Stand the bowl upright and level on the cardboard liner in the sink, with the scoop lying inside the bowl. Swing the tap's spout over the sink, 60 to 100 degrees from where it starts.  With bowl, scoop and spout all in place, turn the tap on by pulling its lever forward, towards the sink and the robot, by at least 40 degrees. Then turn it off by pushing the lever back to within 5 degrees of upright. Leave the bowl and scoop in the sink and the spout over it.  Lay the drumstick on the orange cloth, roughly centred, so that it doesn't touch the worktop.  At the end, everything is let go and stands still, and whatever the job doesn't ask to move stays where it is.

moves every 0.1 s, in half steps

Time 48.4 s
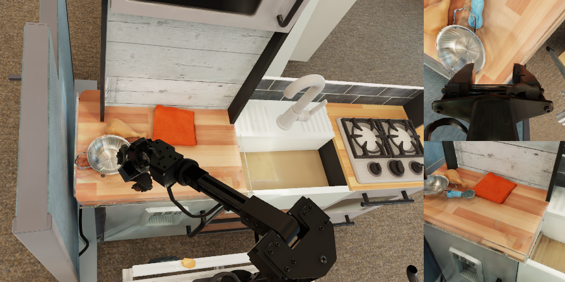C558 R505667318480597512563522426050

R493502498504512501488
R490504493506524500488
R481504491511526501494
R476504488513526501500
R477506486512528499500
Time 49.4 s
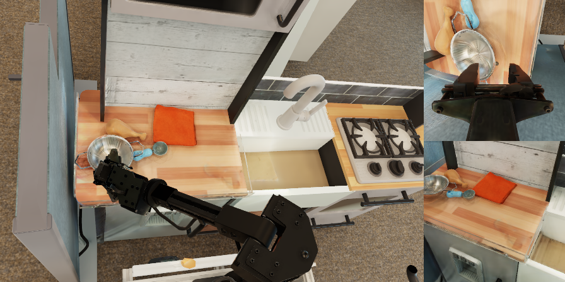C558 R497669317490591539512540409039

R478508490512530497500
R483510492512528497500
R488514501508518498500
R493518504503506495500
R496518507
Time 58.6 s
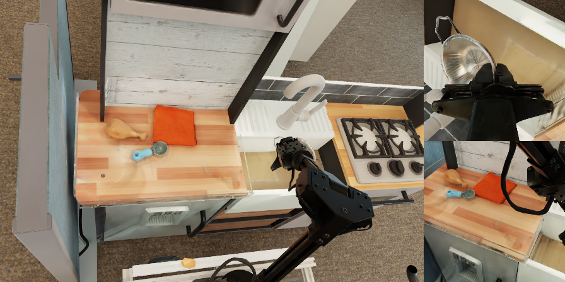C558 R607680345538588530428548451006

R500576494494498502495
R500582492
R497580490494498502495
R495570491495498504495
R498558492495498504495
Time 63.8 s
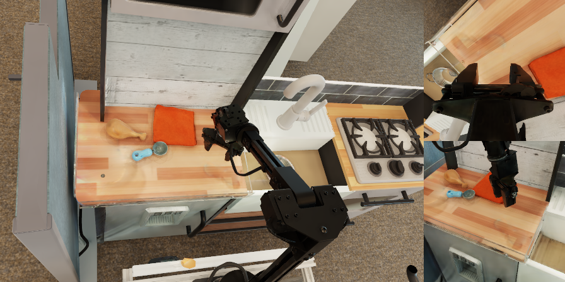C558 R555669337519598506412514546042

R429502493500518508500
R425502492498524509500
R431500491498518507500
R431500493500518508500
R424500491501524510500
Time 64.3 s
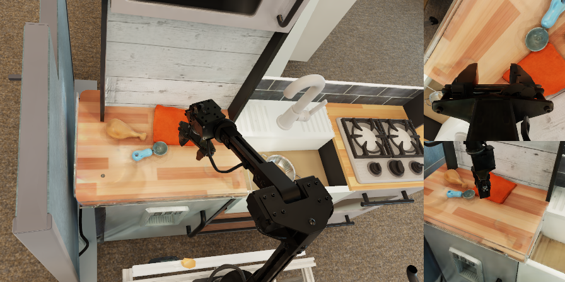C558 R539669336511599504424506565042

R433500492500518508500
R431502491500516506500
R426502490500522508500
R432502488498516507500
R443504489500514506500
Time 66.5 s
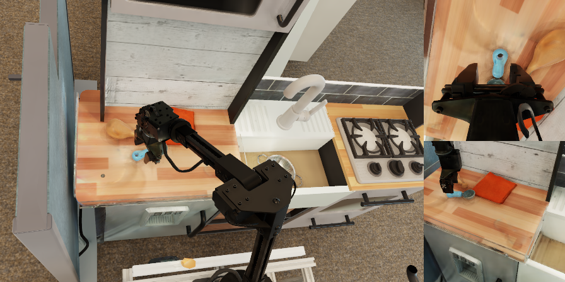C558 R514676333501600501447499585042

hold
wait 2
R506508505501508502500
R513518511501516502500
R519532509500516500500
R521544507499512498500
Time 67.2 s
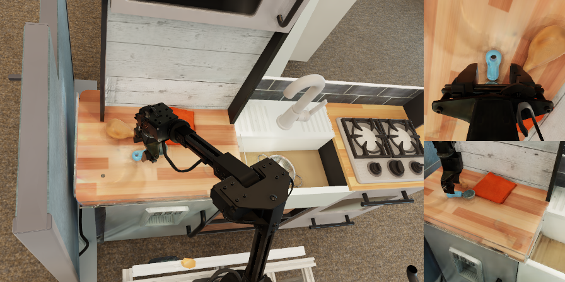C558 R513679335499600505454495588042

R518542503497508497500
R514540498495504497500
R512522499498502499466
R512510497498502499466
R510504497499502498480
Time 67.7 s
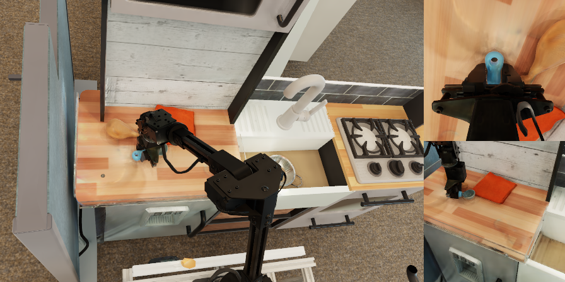C558 R514684335499600504456497590021

R510504499499500498488
R510504499499500498488
R510504497498500499488
R508492498
R508482498
R504456501
R504436501
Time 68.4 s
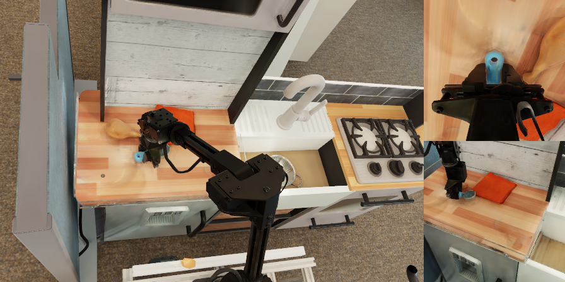C558 R515682334501600500456500590021

R501438504
R497452505
R497470505
R495480506
R497486505
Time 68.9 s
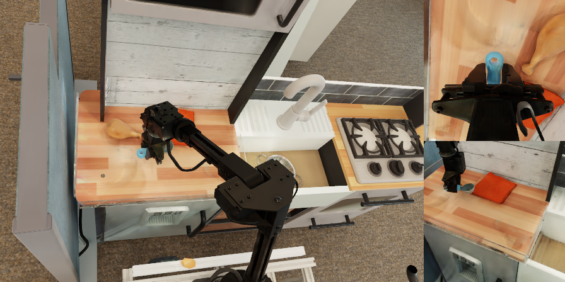C558 R516677333501600500457500590021

R495486506
R496486507
R495486506
R497490505
R500494500
hold
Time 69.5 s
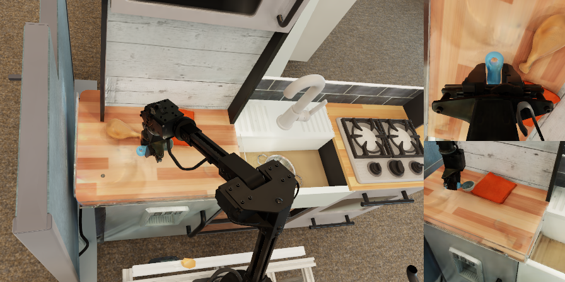C558 R515675334501600501456499590021

hold
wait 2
R513500502
R526498505
R554498507
R571498509
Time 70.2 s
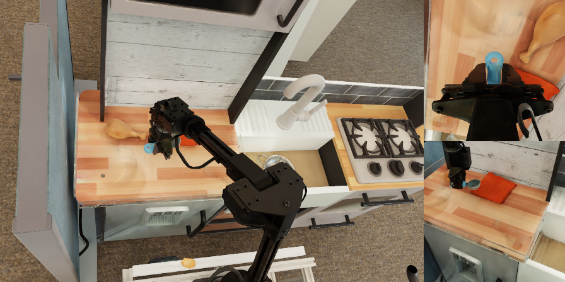C558 R521673335501600502454499589021

R571500507
R571498509
R574498510
R577500509
R556500507
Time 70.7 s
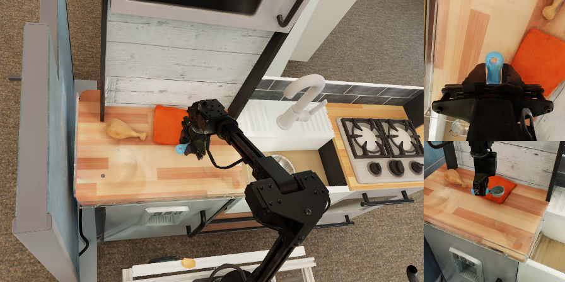C558 R538672338501600501455500589021

R556500507502506499490
R567500508
R577500509
R556502505
R556502505
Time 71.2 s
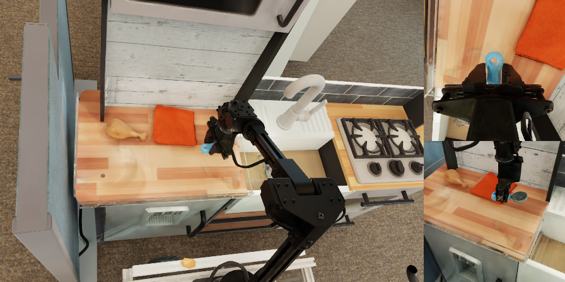C558 R552671340501600501456499590021

R566500506
R579500506
R558500506
R556500507
R566502506
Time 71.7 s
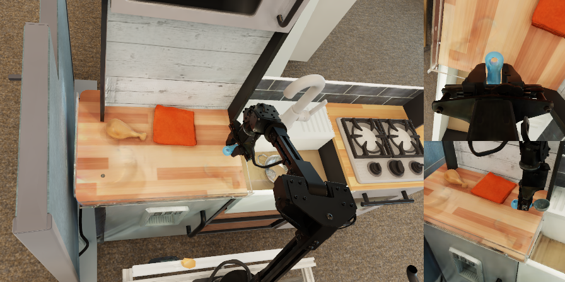C558 R567671341501600502455499589021

R577504509
R557504504498506501490
R557504502
R566510506
R577512507
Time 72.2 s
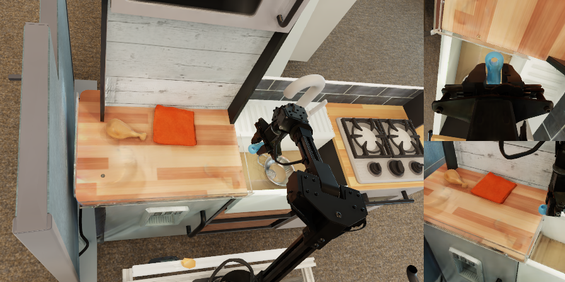C558 R582669344502600504455497589021

R556512500498506501490
R556512500
R566512504
R576514505
R556514500
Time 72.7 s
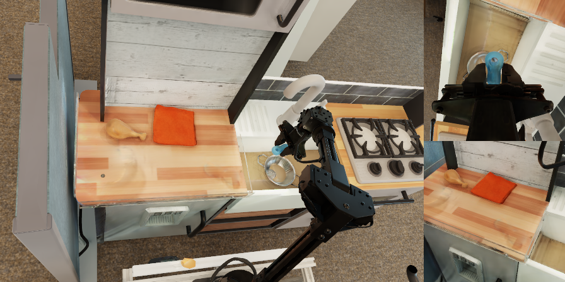C558 R598669345502600505456497590021

R552524500
R559534502
R568540503
R545560497494504502490
R519578494
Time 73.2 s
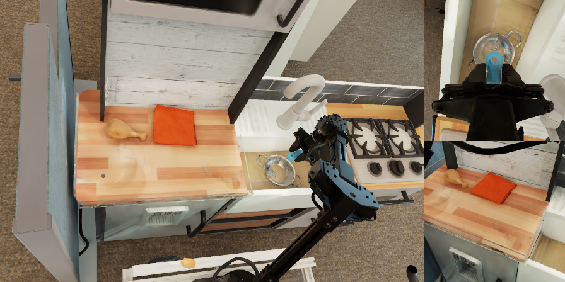C558 R610677346502600503457498590021

R507588496
R499564496
R499556496
R499554496
R496556493
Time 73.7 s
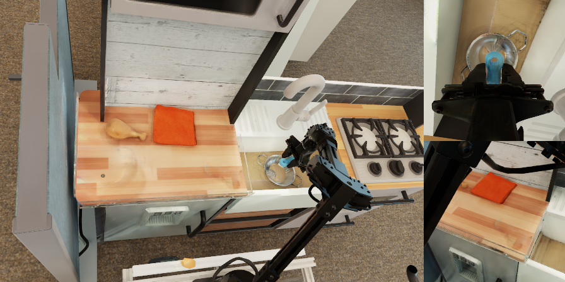C558 R611689347502600504457498590021

R496550493
R496542493
R498536492
R498530492
R496526493
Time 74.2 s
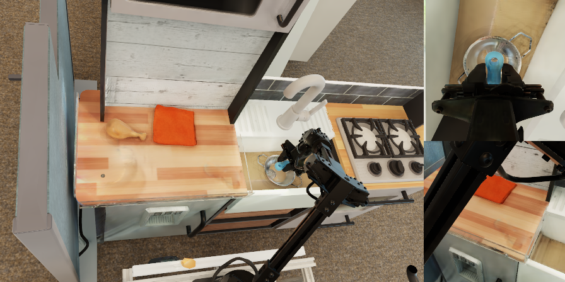C558 R611694347502600503457498590021

R496526495
R498528492
R498528494
R498526494
R496522495
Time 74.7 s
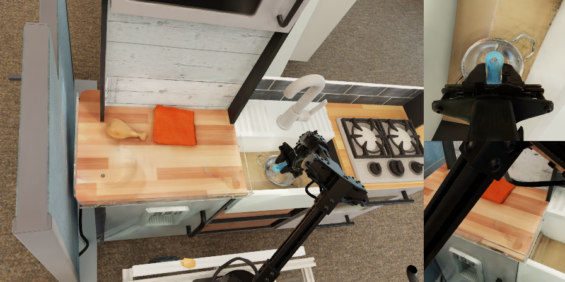C558 R611698347502600503457498590021

R498516492
R499512496
R499512496
R498512494
R499512496
R499508496
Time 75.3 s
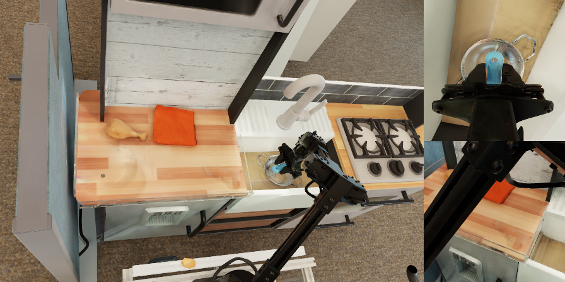C558 R611699347502600503457498590021

R499506496
R499504496
hold
hold
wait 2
R501508502
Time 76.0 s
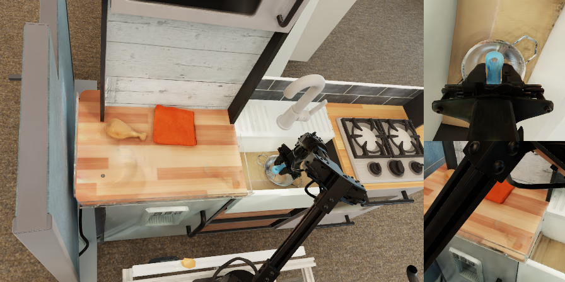C558 R611699346502600503457498590021

R501516504
R503518503
R503516503
R501514504
R504508505
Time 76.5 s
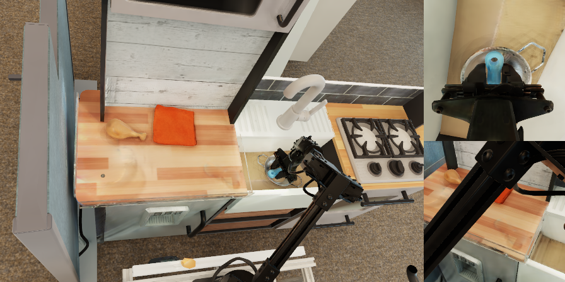C558 R610704345500600500457500590021

R504508507
R504510507
R507506509
R504502505502500499514
R502496508504500499510
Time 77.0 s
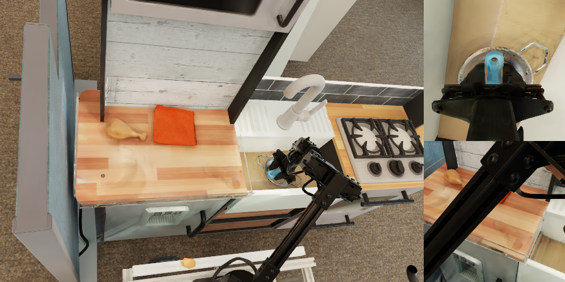C558 R610706345501600501457500590027

R506496505502500499506
R502498506
R501498504
R501498504
R502498501
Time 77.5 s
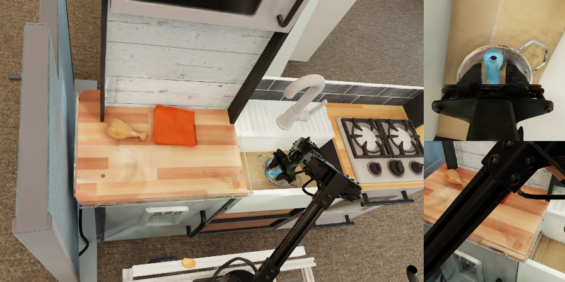C558 R611706346501600502456499590031

hold
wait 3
R500488500
R501474502
R501452502
R498438501
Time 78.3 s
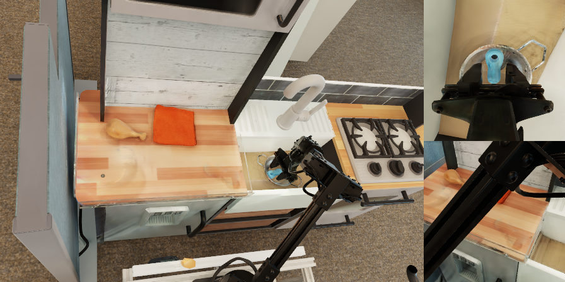C558 R611703346501600501456500590031

R499408504
R501390504
R494382508509498495519
R487378514515496494519
R476378517519494493510
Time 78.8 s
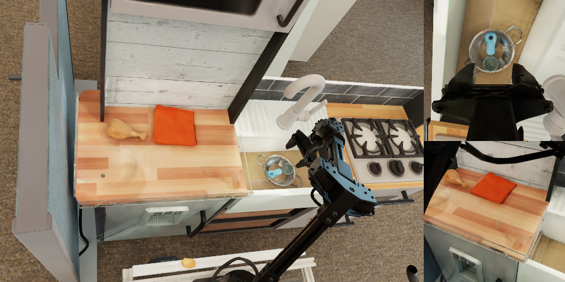C558 R611677348504600507456495590048

R468382520523490491500
R462384519523488491500
R459384518523488491500
R460384520523490491500
R460386520523490491500
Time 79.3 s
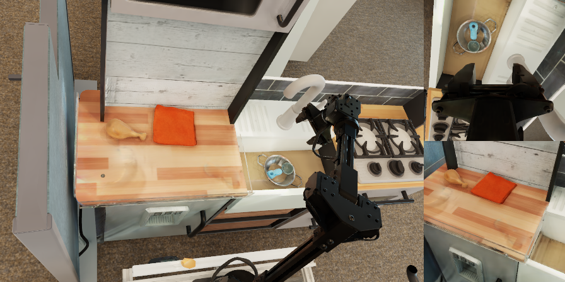C558 R604651352509597524449484584049

R459384533526488490500
R460386541526488490500
R467426543521490494500
R473462543515492496500
R481484537510494497500
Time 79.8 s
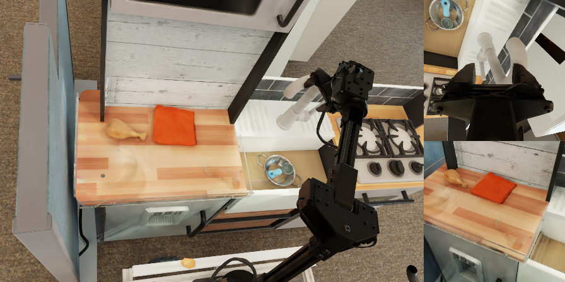C558 R599631362513590542441473576049

R484486530508496498500
R488496524
R489498520502498499500
R489498513
R491500511501498498500
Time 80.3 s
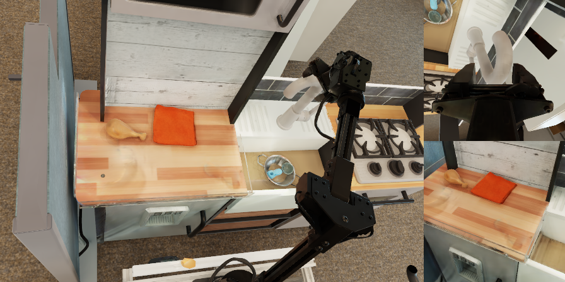C558 R598629367513588546440470574049

R490500515
R489500518504498499500
R492500517
R493500510
R493500506
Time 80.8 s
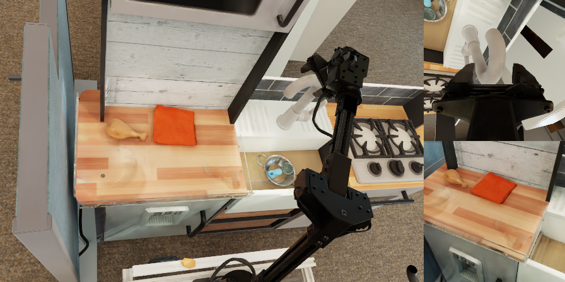C558 R597629369512587547439469573049

R493504504
R494500502
R496500501
R494502502
R498500501
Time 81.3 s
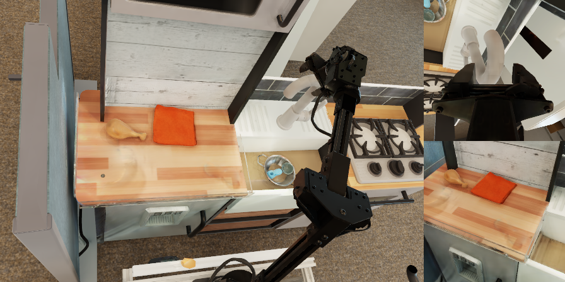C558 R596629370512587547439469573049

hold
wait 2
R504512505
R505524509
R510540512501498498500
R512548511499496498500
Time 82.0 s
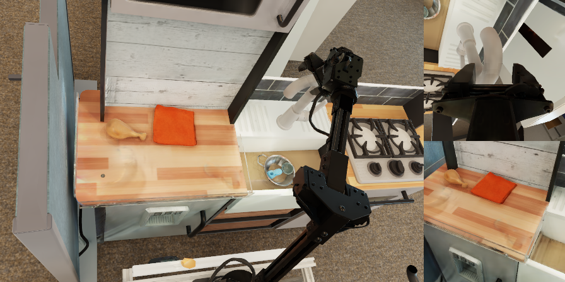C558 R597632372513586550438468572049

R518538489498482494500
R527524469500470492500
R530508466502470491500
R537494469503472489500
R540494474505472488500
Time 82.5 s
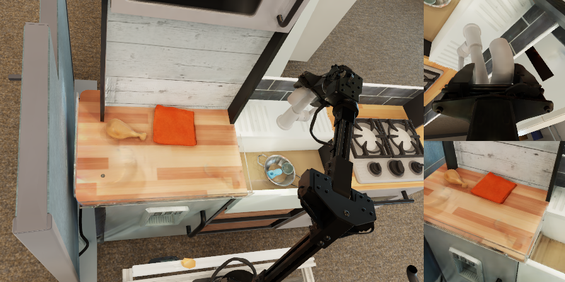C558 R600639369506586550416477549049

R543494475505472488500
R544494479507472490500
R544494481507472490500
R544494485505474488500
R542496488505472488500
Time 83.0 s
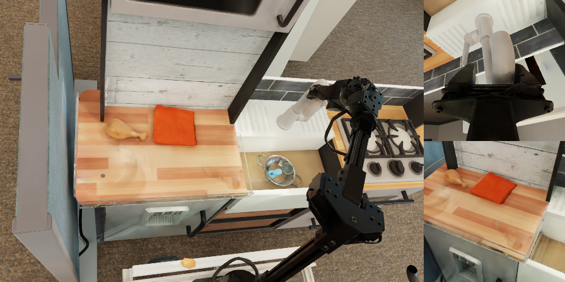C558 R608638366500583556403486520049

R541496492505470488500
R543492496507472490500
R539496499505474490500
R537498498504476491500
R525480485503488497500
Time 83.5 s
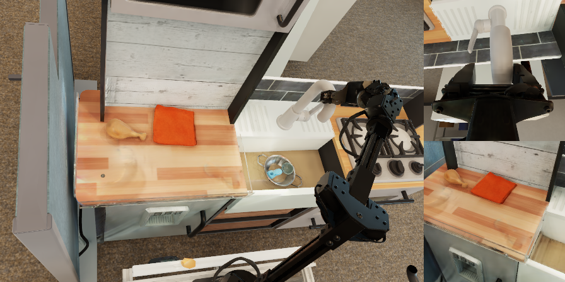C558 R615636367493581558400496493049

R516462468
R511456468
R509458473
R507470481
R504482491
